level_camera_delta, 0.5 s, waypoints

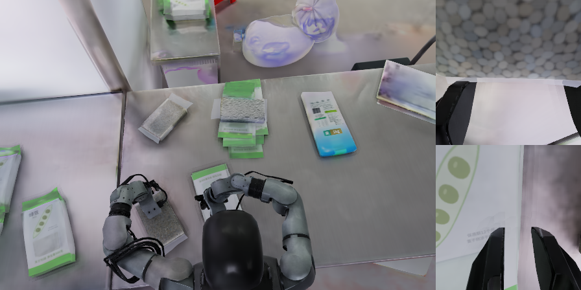R -65 949 254, -33 94 -5, -91 -33 -26, 19. L -278 984 312, -6 97 25, -86 8 -50, 65. Camera 1001, -2 89 46, 100 2 0

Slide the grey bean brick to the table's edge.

R519479504500500500502 L520500485498514498501
